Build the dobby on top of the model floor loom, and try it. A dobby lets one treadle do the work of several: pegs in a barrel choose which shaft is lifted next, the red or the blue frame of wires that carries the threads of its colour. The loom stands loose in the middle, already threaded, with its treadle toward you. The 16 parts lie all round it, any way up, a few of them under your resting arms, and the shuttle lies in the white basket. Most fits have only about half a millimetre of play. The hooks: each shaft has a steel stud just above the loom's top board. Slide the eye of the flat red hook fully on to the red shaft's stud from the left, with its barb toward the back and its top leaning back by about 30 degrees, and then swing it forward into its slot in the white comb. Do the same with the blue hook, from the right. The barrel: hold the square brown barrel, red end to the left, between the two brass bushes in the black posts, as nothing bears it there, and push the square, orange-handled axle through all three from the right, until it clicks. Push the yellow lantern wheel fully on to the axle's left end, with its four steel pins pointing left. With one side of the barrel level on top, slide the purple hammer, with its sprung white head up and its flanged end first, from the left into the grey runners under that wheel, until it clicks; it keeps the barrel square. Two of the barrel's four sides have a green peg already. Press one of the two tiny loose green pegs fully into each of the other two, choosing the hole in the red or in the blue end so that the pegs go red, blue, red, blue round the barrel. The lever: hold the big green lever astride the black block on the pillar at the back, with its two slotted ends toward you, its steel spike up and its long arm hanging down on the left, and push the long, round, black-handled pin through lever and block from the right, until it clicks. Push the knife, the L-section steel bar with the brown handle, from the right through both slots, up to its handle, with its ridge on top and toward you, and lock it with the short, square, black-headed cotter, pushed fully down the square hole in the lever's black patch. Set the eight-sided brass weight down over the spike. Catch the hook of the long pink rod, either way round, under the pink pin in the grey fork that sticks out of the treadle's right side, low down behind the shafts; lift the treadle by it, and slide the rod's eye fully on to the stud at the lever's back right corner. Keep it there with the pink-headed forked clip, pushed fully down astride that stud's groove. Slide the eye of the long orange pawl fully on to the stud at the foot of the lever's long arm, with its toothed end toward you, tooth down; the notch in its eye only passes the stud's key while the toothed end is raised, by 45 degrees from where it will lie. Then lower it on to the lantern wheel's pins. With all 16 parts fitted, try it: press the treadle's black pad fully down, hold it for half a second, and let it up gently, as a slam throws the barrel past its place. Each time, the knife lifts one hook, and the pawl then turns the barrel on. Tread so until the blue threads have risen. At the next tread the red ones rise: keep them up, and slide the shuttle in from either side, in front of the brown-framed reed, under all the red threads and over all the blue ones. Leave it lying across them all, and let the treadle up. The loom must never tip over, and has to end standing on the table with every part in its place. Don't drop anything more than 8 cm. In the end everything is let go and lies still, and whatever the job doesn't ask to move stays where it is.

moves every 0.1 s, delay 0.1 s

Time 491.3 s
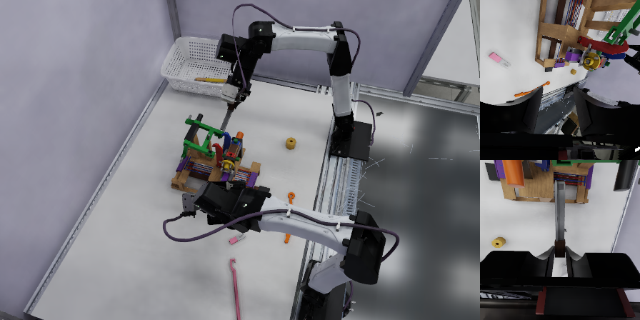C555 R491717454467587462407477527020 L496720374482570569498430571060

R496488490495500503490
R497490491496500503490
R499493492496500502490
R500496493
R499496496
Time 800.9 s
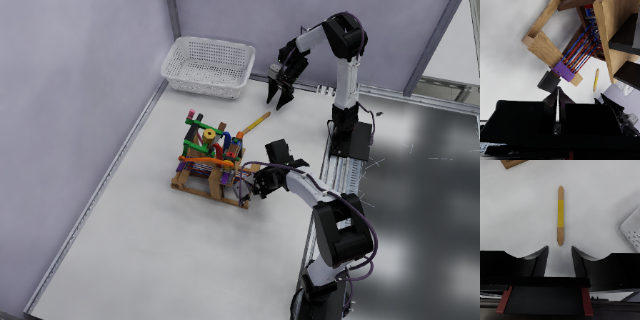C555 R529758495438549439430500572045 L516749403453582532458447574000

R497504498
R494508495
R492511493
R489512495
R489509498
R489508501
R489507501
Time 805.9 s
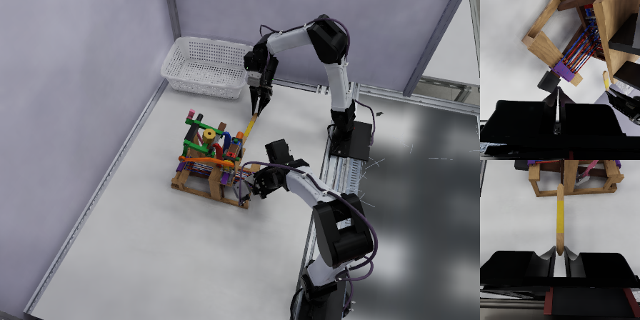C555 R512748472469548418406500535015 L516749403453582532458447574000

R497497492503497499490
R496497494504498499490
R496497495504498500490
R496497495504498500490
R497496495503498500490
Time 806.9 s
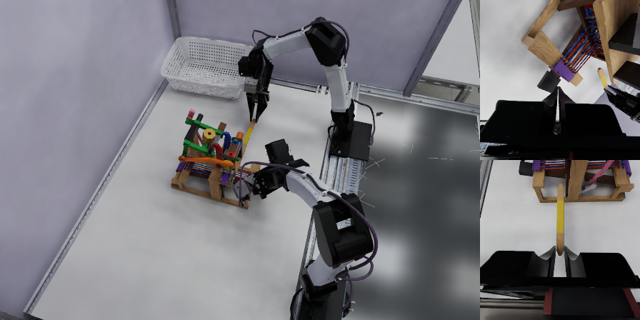C555 R510748466474548416405502530015 L516749403453582532458447574000

R500495502503500501490
R500495502503499501490
R500496502503499501490
R500497502
R500497502
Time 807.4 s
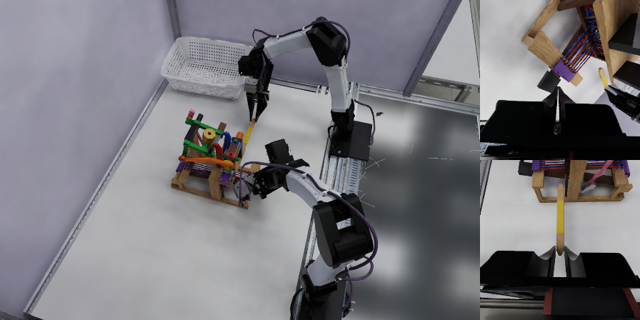C555 R510748466474549417405501530015 L516749403453582532458447574000

R500498502
R500498501
hold
hold
hold
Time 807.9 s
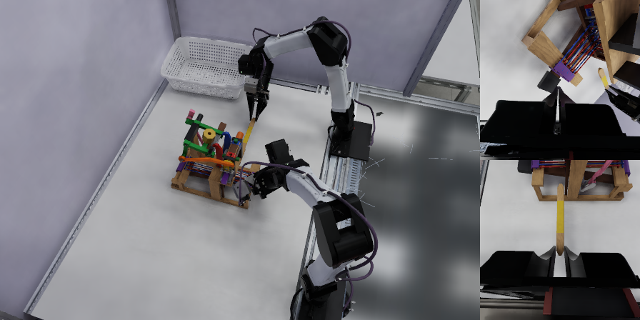C555 R510747466474551418405500530015 L516749403453582532458447574000

hold
hold
hold
hold
hold
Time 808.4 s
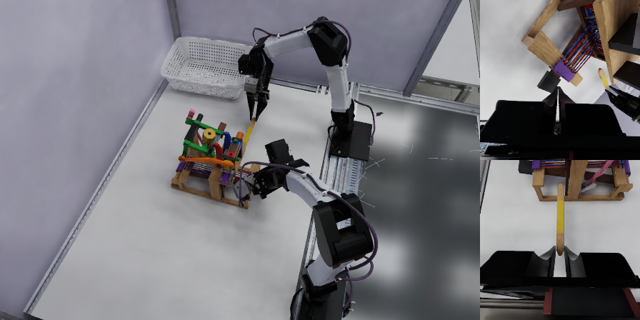C555 R510747466475550418405501530015 L516749403453582532458447574000

L500502500
L500504499
L500506499499500499500
L500508498
L501512497497500499500
L501516496495500498500
L501521496494500498500
L501525495493500497500
L502526495492500497500
L502524494493500497500
L502524494493500497500
L502524493493500497500
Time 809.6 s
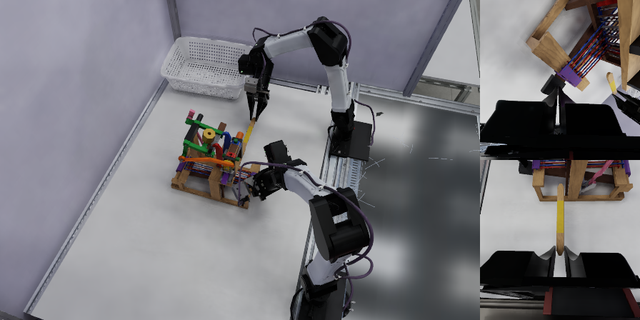C555 R510747466475550418405501530015 L516753403454584528457451576000

L502528492491500497500
L503530490490500496500
L503527489491500497500
L503524489491500497500
L503523488491500497500
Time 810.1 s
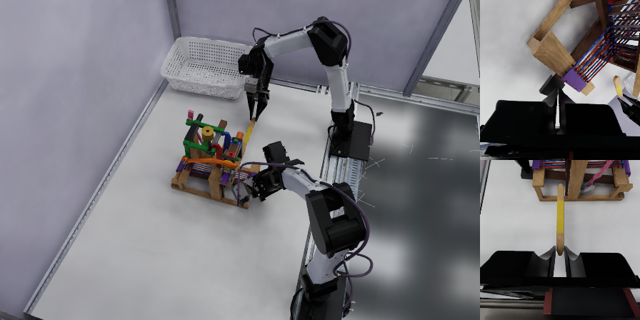C555 R510747466475550418405501530015 L516757404455585526457454577000

L503524488491500497500
L504525487490500497500
L504525486490500497500
L504526486490500497500
L504524486490500497500
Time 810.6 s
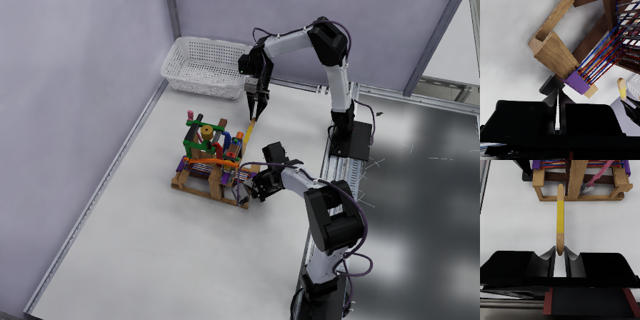C555 R510747466475550418405501530015 L516759403456586525456455578000

L504522486491500497500
L503520486491500497500
L503520486491500497500
L503520486491500497500
L504519486491500497500
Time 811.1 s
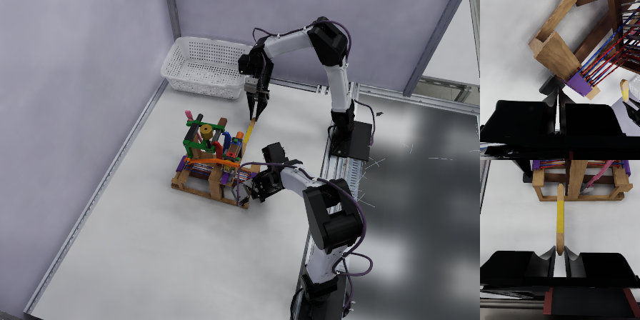C555 R510747466475550418405501530015 L516760403456587524456456578000

L504517486492500498500
L503512488494500498500
L503508489495500499500
L503507489495500499500
L504507490495501499500
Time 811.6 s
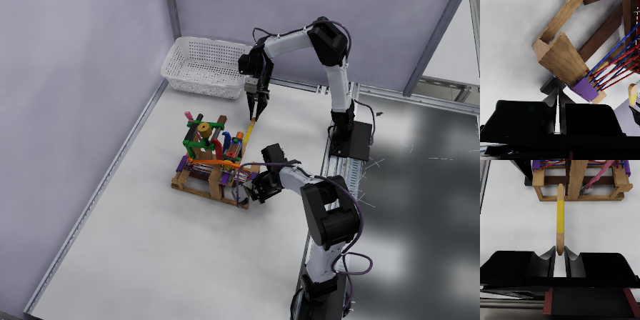C555 R510747466475550418405501530015 L516763403457588521455459580000

L502506491496500499500
L501504494
L500502496
L500501499
hold
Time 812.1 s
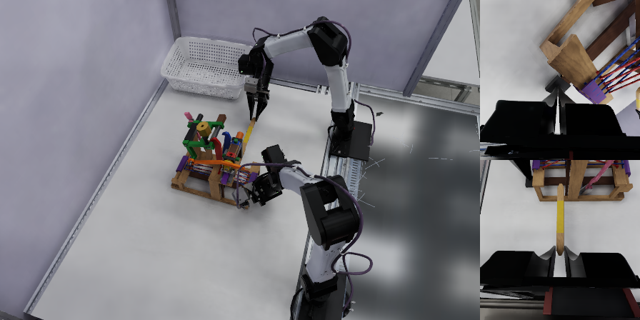C555 R510747466475550418405501530015 L517765401458589518455462581000

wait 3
L499500499
L498499498
L498498499501500501500
L499497499
L499495499
L498494500502500501500
L498492500
L498490501503500501500
L498488502504500502500
L498486502504500502500
L497483503505500502500
L496481505506500502500
L496479507507500503500
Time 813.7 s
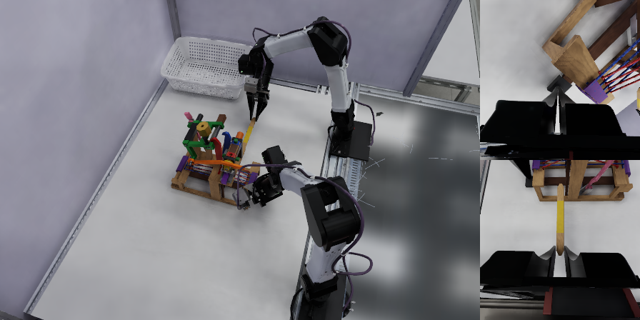C555 R510747466475550418405501530015 L517764400458589518455463581000

L496478508508500503500
L495477509508500503500
L495476510508500503500
L495475511509500503500
L494475512509500503500
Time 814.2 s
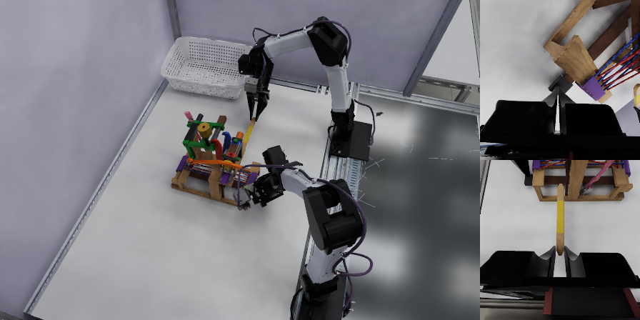C555 R510747466475550418405501530015 L517763399458589519455462581000

L494474512510500504500
L494474513510500504500
L494473513510500504500
L494473513510500504500
L494472514511500504500
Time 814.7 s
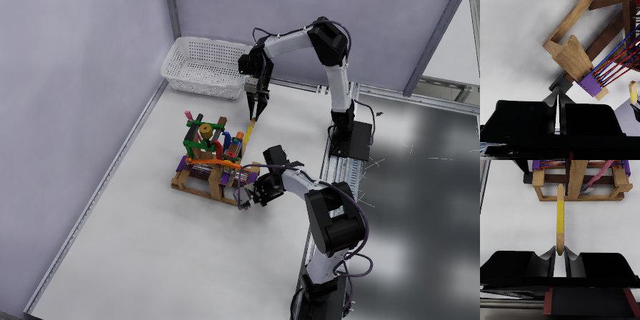C555 R510747466475550418405501530015 L518761399458588520456461580000

L493470515512500504500
L493469516512500504500
L493469516512500504500
L493470516512499504500
L493469516512499504500
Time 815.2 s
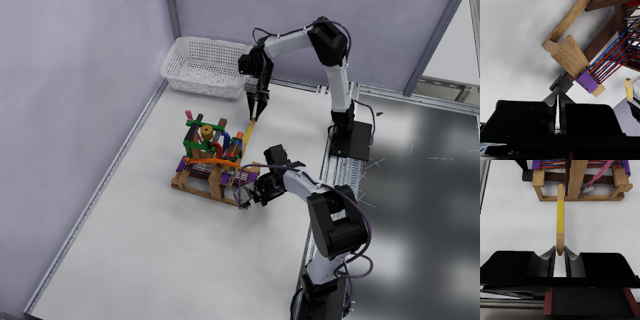C555 R510747466475550418405501530015 L517759399457588521456459580000

L493469517513499504500
L493468517513500504500
L493470517512500504500
L493472517512500504500
L494474517512500503500
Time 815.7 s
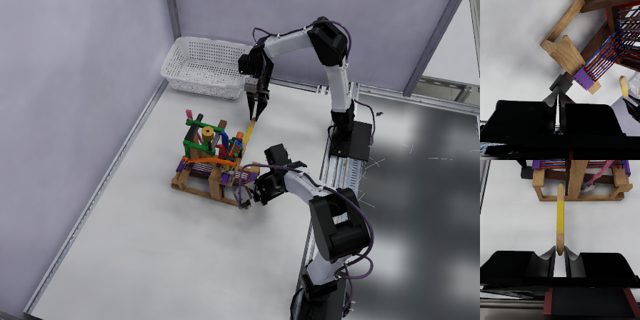C555 R510747466475550418405501530015 L517757399456587523456457579000

L494474517511500503500
L494474517511500503500
L494474517511499503500
L494476516511499503500
L494480516510499503500
